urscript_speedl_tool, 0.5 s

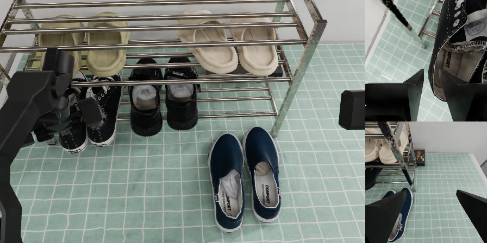R 348 430 352, -1 66 75, 100 -1 2, 86. L -298 609 407, -30 92 25, 86 15 49, 25. Camera 746, 0 81 58, 100 0 0

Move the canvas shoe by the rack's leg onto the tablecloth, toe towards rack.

speedl(in_tool([0.000, 0.000, 0.000, 0.00, 0.00, 0.00]), a=5) # right
rq_move(0) # right
speedl(in_tool([0.001, -0.002, -0.003, 0.00, 0.01, 0.00]), a=5) # left
rq_move(255) # left
